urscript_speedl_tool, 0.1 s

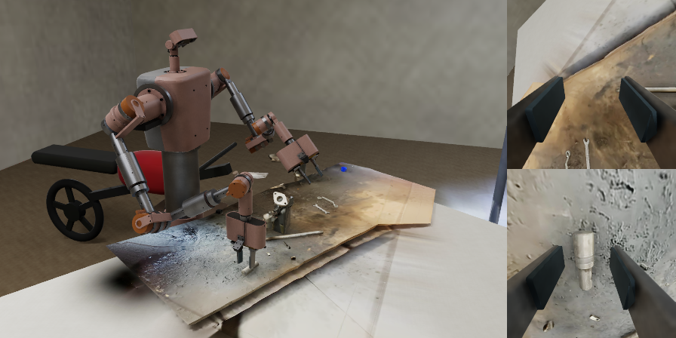R -25 819 1347, 0 100 -1, -81 1 59, 42. L 235 642 1669, 54 69 -48, -84 44 -31, 50. Camera 865, 0 34 94, 100 0 0

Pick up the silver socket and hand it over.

speedl(in_tool([0.000, 0.000, 0.000, 0.00, 0.00, 0.00]), a=5) # right
rq_move(119) # right
speedl(in_tool([-0.002, -0.010, -0.001, -0.05, -0.01, -0.02]), a=5) # left
rq_move(90) # left
